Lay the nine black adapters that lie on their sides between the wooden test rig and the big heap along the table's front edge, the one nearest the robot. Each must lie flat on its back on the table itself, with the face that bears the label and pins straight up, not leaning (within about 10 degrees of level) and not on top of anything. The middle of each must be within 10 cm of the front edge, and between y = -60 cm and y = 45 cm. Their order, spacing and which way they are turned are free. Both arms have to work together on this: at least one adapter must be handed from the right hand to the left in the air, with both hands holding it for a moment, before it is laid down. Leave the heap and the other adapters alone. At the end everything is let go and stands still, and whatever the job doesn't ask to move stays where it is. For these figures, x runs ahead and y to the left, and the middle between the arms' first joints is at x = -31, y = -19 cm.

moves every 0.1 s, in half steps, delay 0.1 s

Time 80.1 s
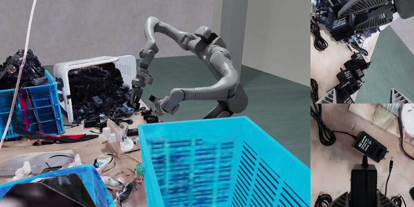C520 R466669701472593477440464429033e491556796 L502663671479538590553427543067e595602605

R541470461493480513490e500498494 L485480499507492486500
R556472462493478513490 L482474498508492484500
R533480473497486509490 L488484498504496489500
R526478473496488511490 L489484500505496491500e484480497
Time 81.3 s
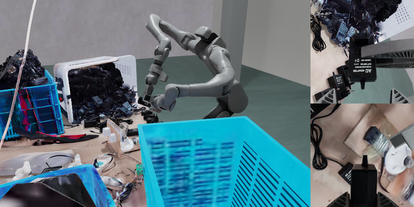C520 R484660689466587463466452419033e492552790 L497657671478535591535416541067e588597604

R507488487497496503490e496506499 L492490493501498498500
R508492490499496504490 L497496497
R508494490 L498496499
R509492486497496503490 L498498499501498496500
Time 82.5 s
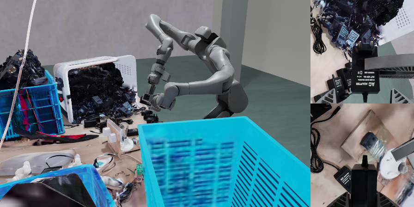C520 R487658687466585461470450419033e492552789 L496655670477535591533415541067e588594604

R499496497
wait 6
L501506522506490508500
L502514543510478514500
L509536554506482508500
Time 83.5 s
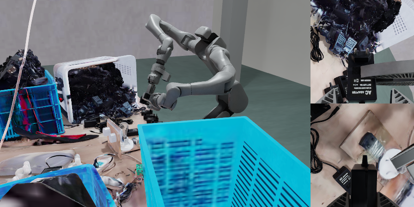C520 R487658687466585461470450419033e492552789 L494654675468529590536415540067e592595604

L505542559502490501500
L497524545
L498512529e501524504
L498504516500502500460e501520503
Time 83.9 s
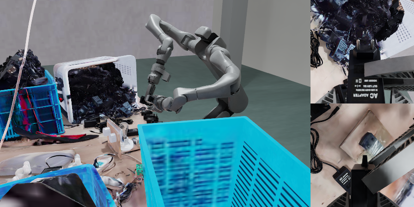C520 R487658687466585461470450419033e492552789 L493659682463528589534416541067e597597604

L510512514501502498460
L509510505500502500460
L507506505500502500460
L507506505499502497460
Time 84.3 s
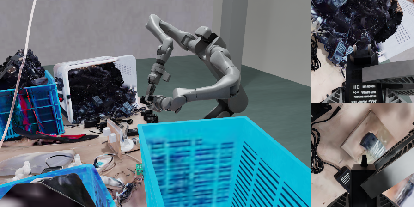C520 R487658687466586461470451418033e492552789 L492659683463527589535416541051e597599604

L507506505499502497460
R499500497500500500515 L507506505
R499500497500500500515 L507506505
R499500497500500500514 L507506505
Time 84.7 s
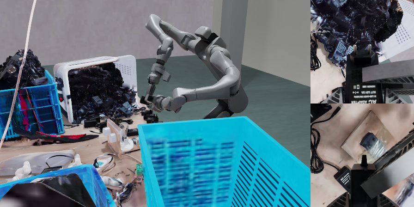C520 R487658687466585461470451419038e492552789 L493659683463527589535415541051e597599604

R502500501500500500505 L506504502
L504504501
L504504501
L504504501
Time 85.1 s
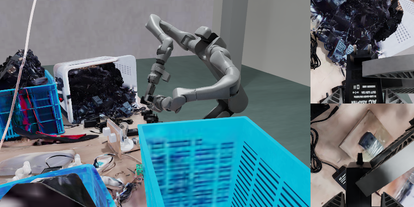C520 R486658687466585460470450419046e493551790 L493659684463527589534415540051e597599604

L502502501
R510476514 L502502501
R519450526 L502504501
R514454526500502500500
R500474523498514495508 L513510492492506506490
R489486526497522490508 L523520483485510512490
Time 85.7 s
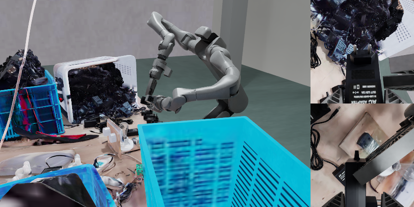C520 R489649690465585460467449420049e494549794 L495661683465529589536416542051e598598604

R471504522493530489505 L527518478482512515490
R458520517489536488500 L528520476481512517490
R455532518491538484500 L530522475480512516490e523494500
R458534517493538485500 L532524475480512516490e525496502
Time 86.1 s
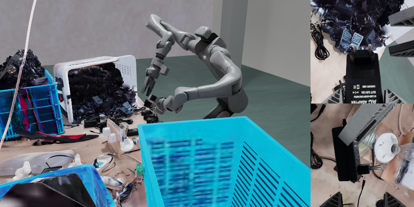C520 R483650693463585462449447432053e492554795 L499665679468537587547426548051e600596604

R457532515493538485500 L539532480483514513490
R458536517493536485500e490532499 L540532478481514512490
R458534517491538484500e495522502 L532522475480514516490
R455528514490538486500 L533522473480514516490
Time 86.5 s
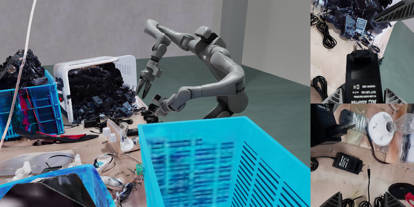C520 R473655696461586467426450455053e489564794 L507671674473547584561441553051e605593604

R456528512490536486500 L533524473480514516490
R459532515490536486500 L535526474480514516490
R459532515491538484500e499504502 L531522477480512514490e527484507
R459532515491538484500e502492501 L531520479481512512490e533500509
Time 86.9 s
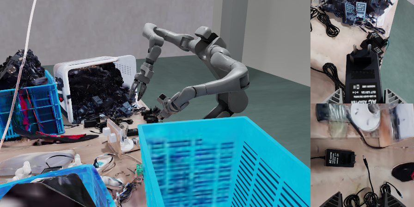C520 R465662699462588471413456480053e488568795 L510674667473557578573459555051e609589605

R452516504489536490500 L543536492488510504490
R452522509489536488500 L545542499494508500490
R457530513490536486500 L534530495492508504490
R459532515491536484500 L528524493490508505490
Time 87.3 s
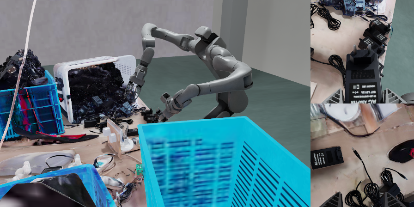C520 R456663699461588473408461503053e488569795 L515678665474561575577467554051e614588606

R459532515491538484500e499510497 L536530489488510504490
R457532515490538486500e497512497 L541532487487512508490
R455526508489536488500 L545538486484514509490e547536510
R458530511490536486500 L557550488483514507490e557558512
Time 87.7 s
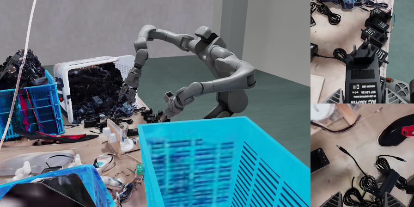C520 R447668701463590476409471530053e487572795 L519681660474567569583480551051e619589608

R459534513490538486500 L544534490485512512490
R457532515490538486500 L541532487485512514490
R457532515490536486500 L537544492488510511490
R459534515490536486500 L531552496491510507490
